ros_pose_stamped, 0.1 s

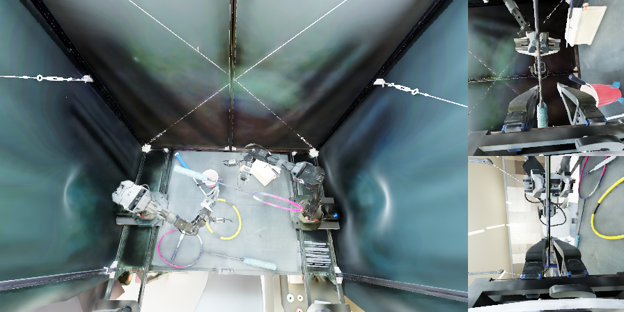R 55 -52 282, -91 40 -7, 9 3 -100, 5. L 57 58 270, 85 -52 -1, 1 3 -100, 37. Camera -234 -14 1242, 45 -1 -89, 2 -100 2
right_pose: {position: {x: 0.0546, y: -0.0524, z: 0.2823}, orientation: {x: -0.600, y: -0.419, z: 0.356, w: 0.581}}
right_gripper: {position: 0.0050}
left_pose: {position: {x: 0.0570, y: 0.0576, z: 0.2703}, orientation: {x: -0.339, y: 0.624, z: -0.609, w: 0.354}}
left_gripper: {position: 0.0369}

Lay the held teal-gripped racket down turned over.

right_pose: {position: {x: 0.0658, y: -0.0636, z: 0.2870}, orientation: {x: -0.650, y: -0.414, z: 0.320, w: 0.551}}
right_gripper: {position: 0.0000}
left_pose: {position: {x: 0.0607, y: 0.0797, z: 0.2687}, orientation: {x: -0.482, y: 0.617, z: -0.537, w: 0.314}}
left_gripper: {position: 0.0377}
